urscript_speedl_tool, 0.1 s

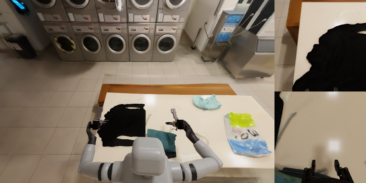R 348 1119 556, -11 87 49, 99 8 7, 45. L -367 1162 603, 2 81 59, 100 -1 -2, 60. Camera 1289, 0 74 67, 100 0 0

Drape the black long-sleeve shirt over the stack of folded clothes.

speedl(in_tool([0.067, -0.252, 0.127, -0.15, 0.02, 0.14]), a=5) # right
rq_move(88) # right
speedl(in_tool([-0.018, -0.109, 0.070, 0.02, -0.19, -0.05]), a=5) # left
rq_move(41) # left
